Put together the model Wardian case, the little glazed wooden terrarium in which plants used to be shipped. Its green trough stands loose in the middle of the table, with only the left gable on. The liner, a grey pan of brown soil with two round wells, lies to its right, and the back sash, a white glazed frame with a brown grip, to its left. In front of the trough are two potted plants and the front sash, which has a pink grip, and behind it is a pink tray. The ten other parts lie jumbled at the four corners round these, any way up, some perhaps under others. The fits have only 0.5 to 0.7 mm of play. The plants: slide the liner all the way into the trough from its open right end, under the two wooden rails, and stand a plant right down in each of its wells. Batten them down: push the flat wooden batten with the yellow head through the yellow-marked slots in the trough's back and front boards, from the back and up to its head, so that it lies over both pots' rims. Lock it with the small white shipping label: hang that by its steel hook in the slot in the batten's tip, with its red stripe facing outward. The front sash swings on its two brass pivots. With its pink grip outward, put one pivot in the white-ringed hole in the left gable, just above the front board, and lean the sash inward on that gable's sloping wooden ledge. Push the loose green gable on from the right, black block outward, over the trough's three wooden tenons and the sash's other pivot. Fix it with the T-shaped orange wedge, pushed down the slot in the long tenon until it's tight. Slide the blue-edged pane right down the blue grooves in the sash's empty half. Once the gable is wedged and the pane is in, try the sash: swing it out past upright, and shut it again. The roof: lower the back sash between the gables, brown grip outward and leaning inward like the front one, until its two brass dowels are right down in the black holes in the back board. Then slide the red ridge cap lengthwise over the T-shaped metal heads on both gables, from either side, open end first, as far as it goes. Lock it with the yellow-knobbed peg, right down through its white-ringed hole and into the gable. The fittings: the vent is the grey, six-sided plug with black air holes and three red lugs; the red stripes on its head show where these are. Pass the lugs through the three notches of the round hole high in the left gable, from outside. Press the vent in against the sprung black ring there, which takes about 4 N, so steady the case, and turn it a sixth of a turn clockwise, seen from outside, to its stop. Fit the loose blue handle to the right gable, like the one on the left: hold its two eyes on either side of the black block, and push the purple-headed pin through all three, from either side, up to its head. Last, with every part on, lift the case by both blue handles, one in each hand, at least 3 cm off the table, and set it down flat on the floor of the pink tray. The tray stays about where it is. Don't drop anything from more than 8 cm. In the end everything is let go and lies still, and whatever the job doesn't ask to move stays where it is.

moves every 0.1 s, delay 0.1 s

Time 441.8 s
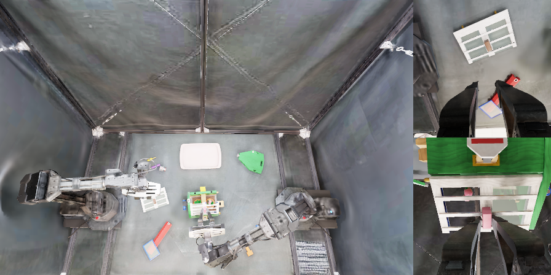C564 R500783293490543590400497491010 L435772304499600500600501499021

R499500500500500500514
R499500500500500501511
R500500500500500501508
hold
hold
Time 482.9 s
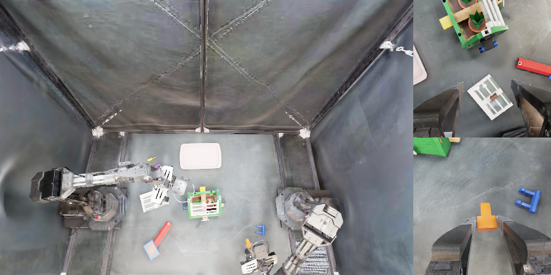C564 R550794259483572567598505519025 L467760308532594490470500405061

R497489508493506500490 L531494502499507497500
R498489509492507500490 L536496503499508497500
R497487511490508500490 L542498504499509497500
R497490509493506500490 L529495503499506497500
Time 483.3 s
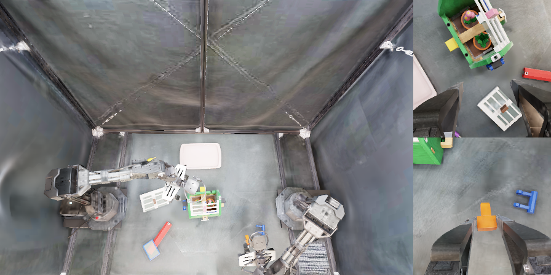C564 R549791262489577562599506510025 L477761309531594486462499408061

R497491509493506501490 L529498503499506496500
R498492509492507501490 L534502504499508496500
R498491511490508501490 L540505505499510495500
R498493508493506501490 L529500503499506496500
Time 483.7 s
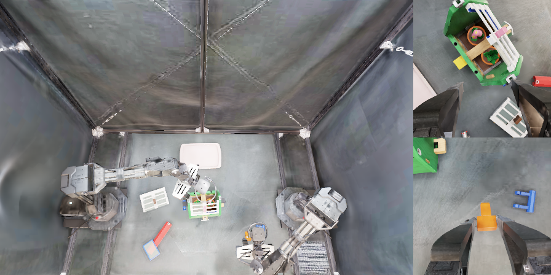C564 R548789266494583555600507500025 L488765311531594482453499412061

R498493507493506502490 L527502502499506496500
R498494508492507502490 L531506503499507495500
R497493510490509502490 L534509503499508495500
R496493513489512503490 L530510505499507495500
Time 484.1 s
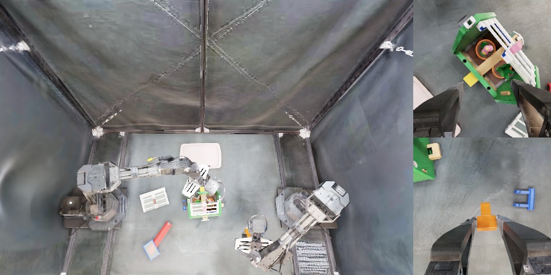C564 R547787270498589546599508488025 L499772313530593478444499417061

R496493514487513504490 L527508504499506495500
R496494514486515505490 L517501502499503495500
R496494513485515505490 L510493501499501496500
R496495512486515506490 L506487499500501496500
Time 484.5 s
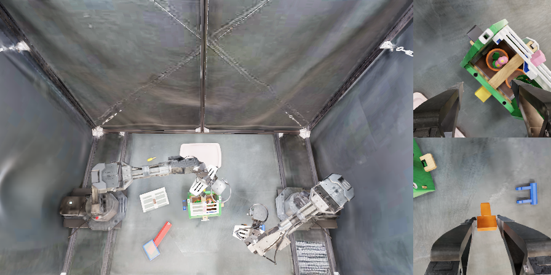C564 R546785275501595531594510469025 L504777315530592476440499420061

R496496512486515506490 L505487499500500496500
R495497511486516507490 L503487499500500496500
R494498511486516507490 L503487500500500496500
R493498511487516507490 L502488499
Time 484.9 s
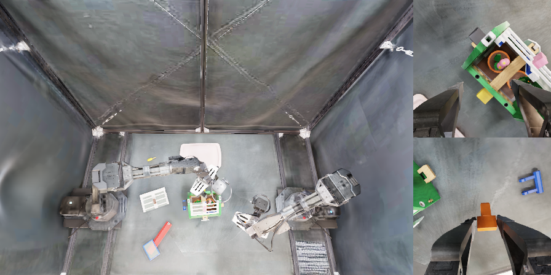C564 R545784280497599514585510449025 L505777315531592476440499420061

R494499510487515508490 L501489500
R493499510487515508490 L501490500
R492500510487515508490 L501494500
R491500510488516509490 L501497500
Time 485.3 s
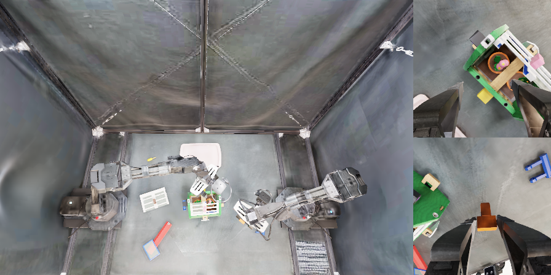C564 R543784284491600501574508434025 L505775314533591476440501420061

R490501510488516509490
R490502510488516509490
R490504512489516509490
R490505513489516510490
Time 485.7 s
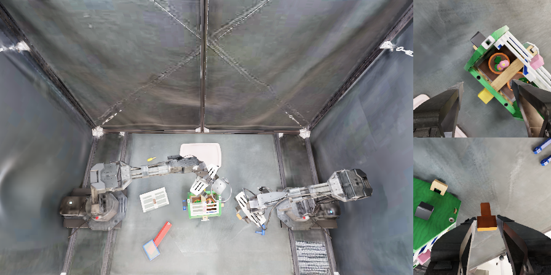C564 R540784288479597490558504419025 L505774314533591476440501420061

R490506514490516510490
R490507516491516511490
R490508517492516511490
R491509518493515510490
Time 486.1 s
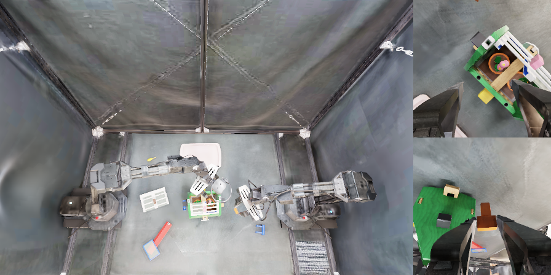C564 R538787294464592485539500408025 L505774314534591476440501420061

R492510519494515509490
R493511520495515508490
R493511520496515508490
R490514518497513507490
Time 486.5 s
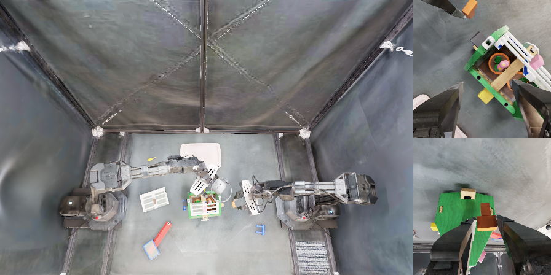C564 R535791302450586487518496402025 L505774314534591476440501420061

R486518516498511505490
R481518509499506502490
R481516503
R481513498
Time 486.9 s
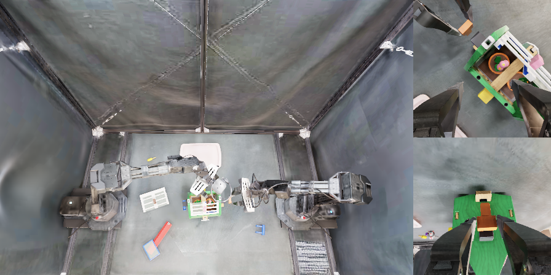C564 R532796306446583491508494401025 L505774314533591476440501420061

R481507498
R483505496
R485504496
R485504496
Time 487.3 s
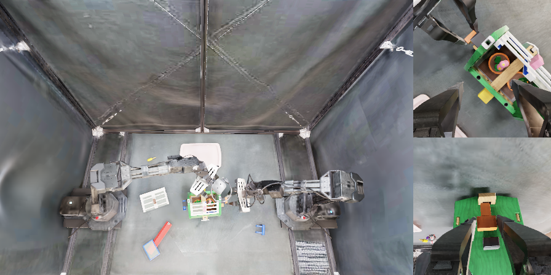C564 R528799306446584491507494400025 L505774314533591476440501420061

R486504495
R487504495
R487503496
R488502496
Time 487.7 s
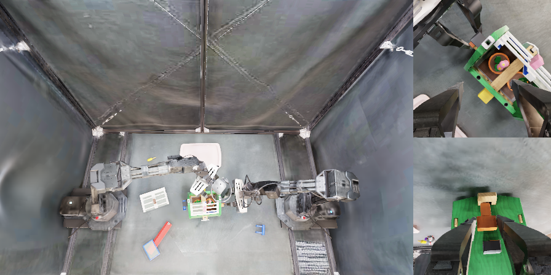C564 R525801306446584491507494400025 L505774314533591476440501420061

R491501496
R493500496
R493499497
R494500496
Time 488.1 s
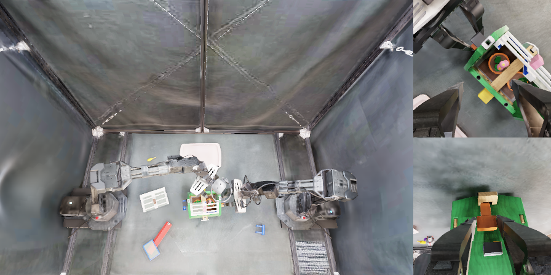C564 R524801306446584491507494400025 L505774314533591476440501420061

R494500496
R495499497
R497500499
hold
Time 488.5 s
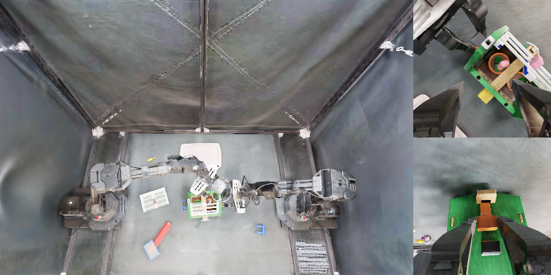C564 R523801305446583491508494401025 L505774314533591476440501420061

hold
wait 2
R500501499
R499502499500500498490
R499503499
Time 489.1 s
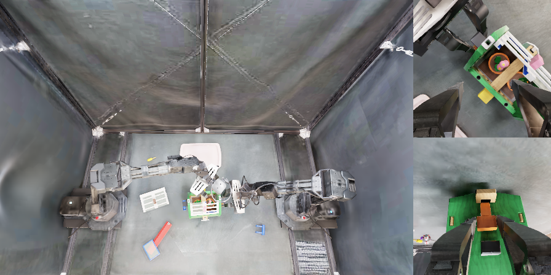C564 R522801305446583491509495401025 L505774314533591476440501420061

R500503499499500498490
R501505499
R501505499
R501504500
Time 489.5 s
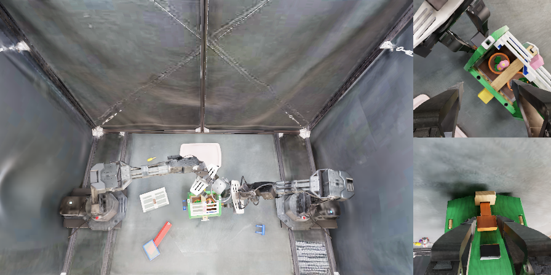C564 R522802305447584490509494401025 L505774314533591476440501420061

hold
hold
hold
R501504501
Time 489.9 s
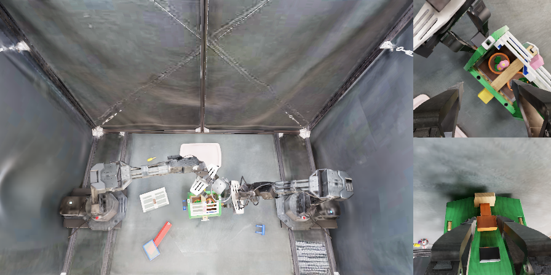C564 R522803304447584490509494401025 L505774314533591476440501420061

R501507501500500499490
R501507502
R502509502499501498490
R502510502499501497490
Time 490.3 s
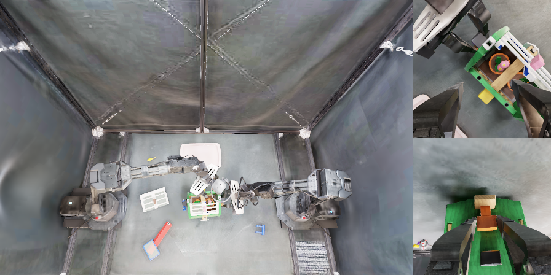C564 R521804304448584490509494401025 L505774314533591476440501420061

R502510502
R503507501
R503505501
R503504501
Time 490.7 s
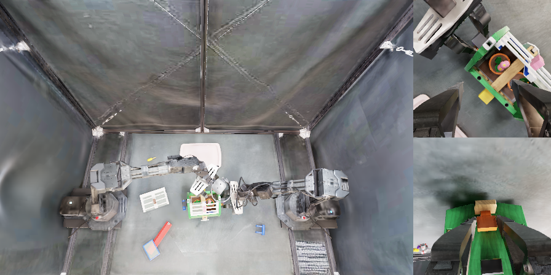C564 R521806304449585489509493401024 L505774314533591476440501420061

R503504502
R503504501
R503503501
R503503502
R503503501
R502503500
R502503501
R502502501
R502502501
R502502501
R502502500
R501501501
R502503501
R502502501
R502502501
R502501501
R502502500
R502502501
R502502501
R501501500
R499499500
R500500500500499499514
R500500500500499499512
R500500501500500500509
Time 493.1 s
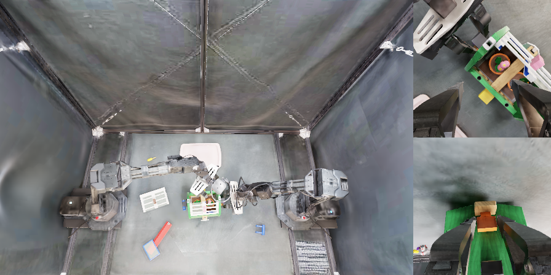C564 R522807304450586489510493401034 L505774314533591476440501420061

R498497501
R498497501
R499497501
R504489502 L499491494500501501500
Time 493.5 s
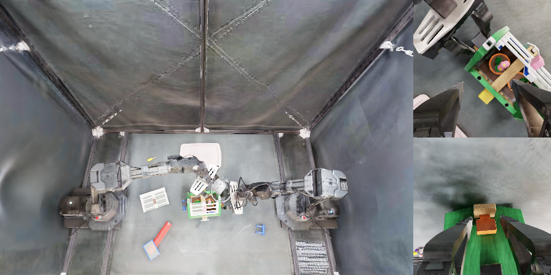C564 R522807304450586489510493401035 L505774314533591476440501420061

R510480503 L497481489
R514478502500500500500 L492480476500502503500
R516482499499498498500 L489482465501504504500
R513488498499498498500 L489488465501504504500
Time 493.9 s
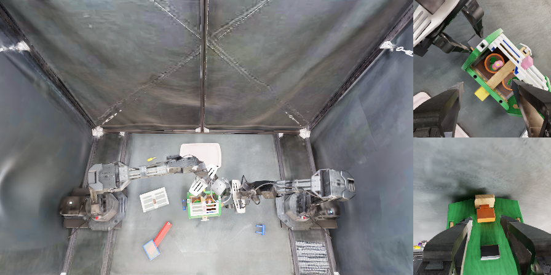C564 R525800305450586488511492401035 L503768309530592475439499421061

R513493497499497497500 L487493464502504504500
R512494496499497497500 L484497464502504505500
R513495496499497496500 L480500461502504506500
R513496495498497496500 L477504460502505506500
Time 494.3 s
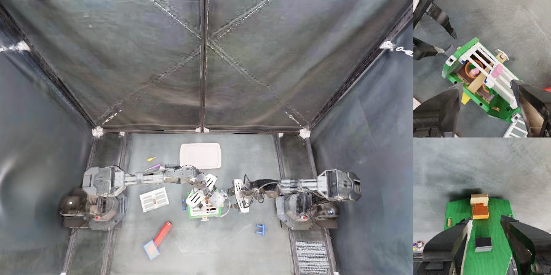C564 R528798304453587486514491401035 L500765299526593476436498423061

R512496495498496496500 L475506461502504506500
R511496495499496496500 L474508463503504506500
R513496494499495495500 L472510464503504507500
R513495494499494495500 L470511465504505506500
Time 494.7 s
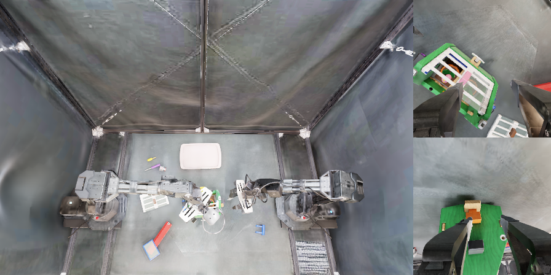C564 R532798302459590482518489402035 L494765286520595477433497426061

R514494493499493495500 L470512466504505506500
R508495496499496497500 L478510477503503505500
R511494495499494496500 L477511479503503505500
R516493494499491494500 L473512478504503505500
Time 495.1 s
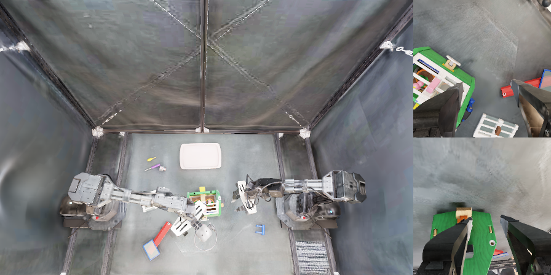C564 R537797300467592478524486404035 L486767275515597479430496429061

R520492492499489492500 L468514473504504505500
R514493494499492495500 L475512478503504504500
R515492495499491495500 L475513481504504504500
R518492495500489495500 L471515482505503504500
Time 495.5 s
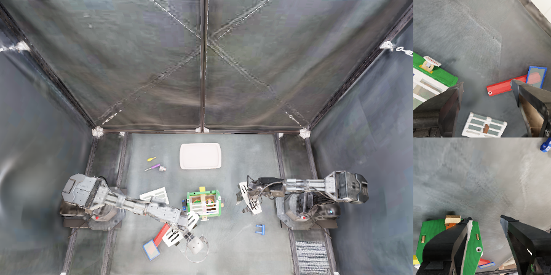C564 R543795297477594474534482408035 L478769267510598482427495432061

R522491494500488494500 L465518478505504504500
R514493497500492496500 L474514482504504503500
R513493499502491497500 L473516485505504503500
R515492502503489498500 L469519487506504504500
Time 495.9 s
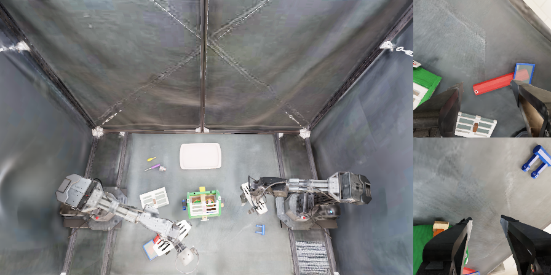C564 R549793296486595471543480412035 L469772260507599486425496434061

R518490502504486498500 L463521484506505504500
R513493502503491499500 L473516487504504503500
R509493504504491501500 L473519491505504502500
R507493506506489502500 L469523493506504503500
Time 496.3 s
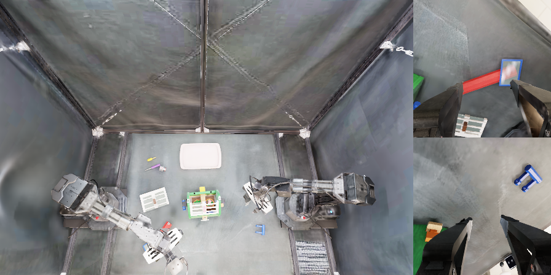C564 R554791297491596474554483418035 L460776255504599490422497438061

R508492507507488503500 L463526490507505503500
R505494504505491502500 L472521492505504502500
R504494504504490502500 L475525497505504502500
R503493505505488502500 L475531500505504502500
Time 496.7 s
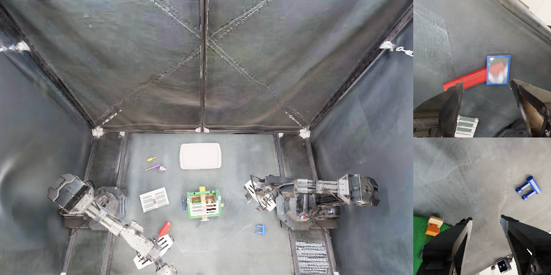C564 R556789299491597479564490424035 L451782251503600494419499441061

R501490506506487503500 L471538499506504502500
R499486507508484504500 L477538498505504501500
R499483508508480504500 L484537501504502502500
R499480507508478502500 L491528504503501502500
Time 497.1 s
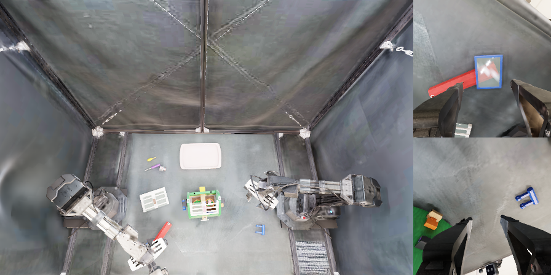C564 R557785302490599486578499438035 L443792249503600497417501444061

R499478506507478501500 L493519505503501503500
R499477505507477500500 L495513505503500503500
R500477505507477499500 L494512505504500503500
R501478504506478497500 L494511505503500502500
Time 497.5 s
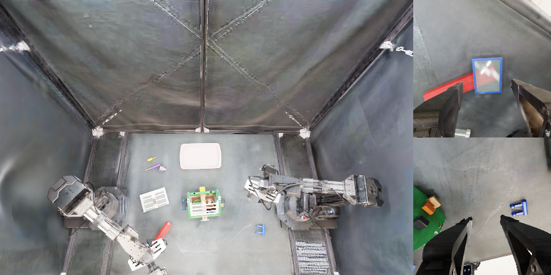C564 R557778305493599492592503462035 L443794249503600497417501444061

R501480504505479497500 L495511505503500502500
R501487503503485498500 L496508503502501502500
R501491503503485497500 L497505501
R502492503504482496500 L498503501
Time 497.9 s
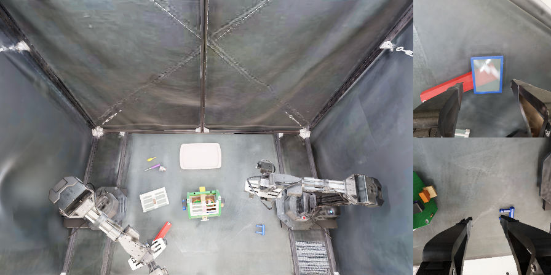C564 R558772306497600495598502482035 L442796250501600499417501444061

R501497502503485496500 L499502501
R500503500502491498500
R500507500501495499500
R500509500501495499500
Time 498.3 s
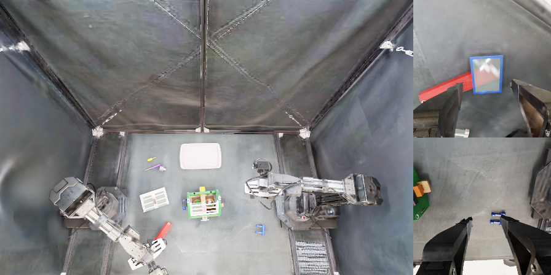C564 R558772307500600498600500494035 L442797250501600500417501444061

R501511500501495498500
R501509500501496498500
R502506499501497498500
R502504499
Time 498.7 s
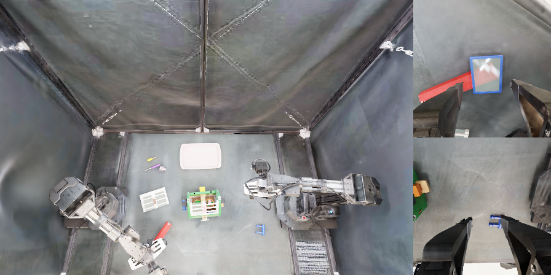C564 R558774307500600498600500498035 L442797250501600500417501444061

R501503499
R501503499
R501503499
R501502499
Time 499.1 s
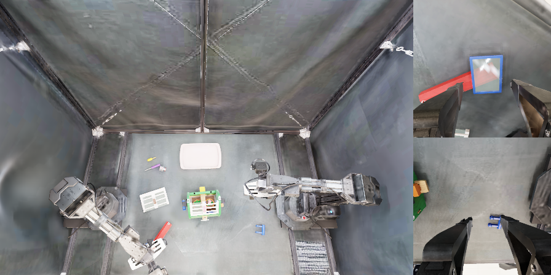C564 R558774307501600499600499499035 L442797250501600500417501445061

hold
hold
hold
hold
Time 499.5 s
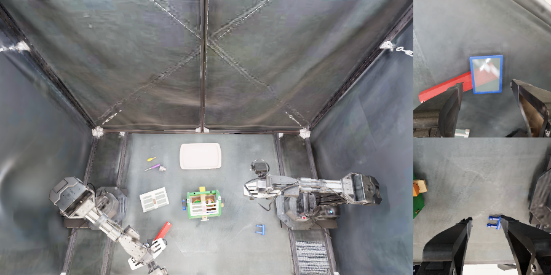C564 R558775307501600499600499500035 L442797250501600500417501445061

L500506499
L500512498
L500516499
L499515499
L499513499
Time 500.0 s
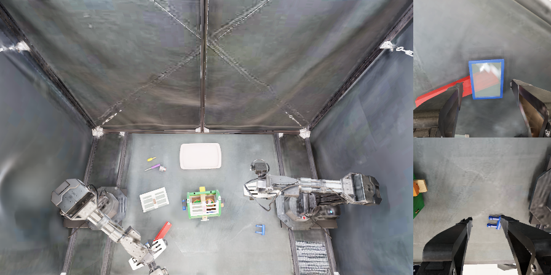C564 R558775307501600499600499500035 L442801250501600500417501445061

L500511499
L499508499
L500507499
L500507500
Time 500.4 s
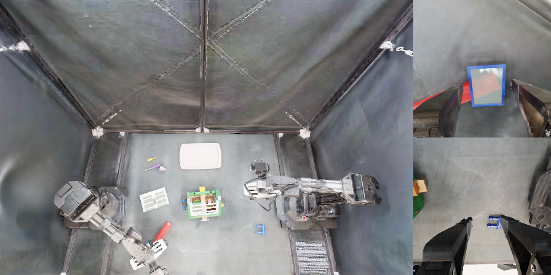C564 R558775307501600499600499500035 L442804250501600500416501445061

L499508500
L499508500
L500505500
L500503499
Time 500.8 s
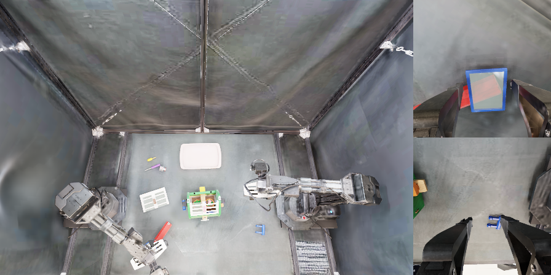C564 R558775307501600499600499500035 L442807250501600500416501445061

hold
hold
hold
hold
L500500500501499500460
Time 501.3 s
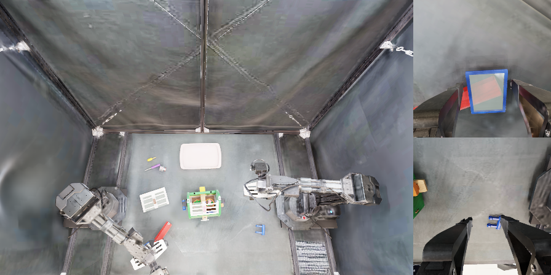C564 R558775307501600499600499500035 L442807250501600500416501445061

L500499500501499500460
L500499499500500500460
L500500499500500500460
L501500500500500500460
